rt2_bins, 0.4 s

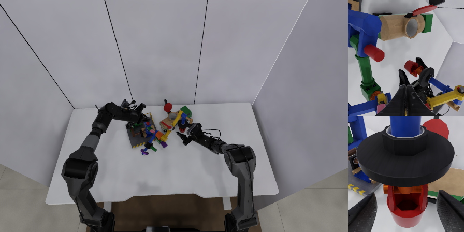R 451 -60 116, 60 75 -28, 79 -61 5, 64. L 428 120 253, 30 -64 -71, 46 -56 69, 0. Camera -105 -28 1071, 56 1 -83, 2 -100 -1

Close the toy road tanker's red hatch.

0 127 127 128 128 128 128 90 130 128 127 129 127 127 255
